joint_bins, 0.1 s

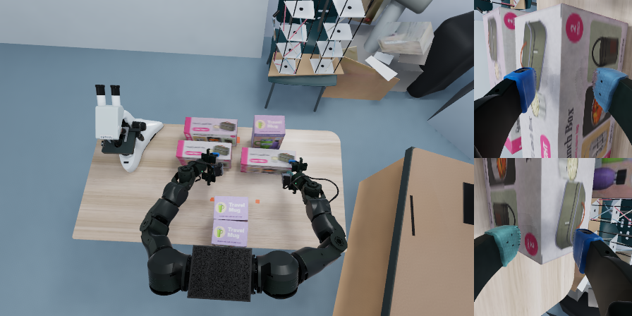R joints 35 53 -54 66 -16 17 15, 394 -256 143, 73 26 -62, 66 -4 75, 50. L joints -42 -27 44 65 28 -32 0, 420 57 138, 67 -39 -63, -68 2 -73, 50. Camera 53 -35 1230, 33 0 -94, 2 -100 0

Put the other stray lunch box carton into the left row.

128 130 128 118 125 121 138 137 123 133 139 126 117 131 136 140
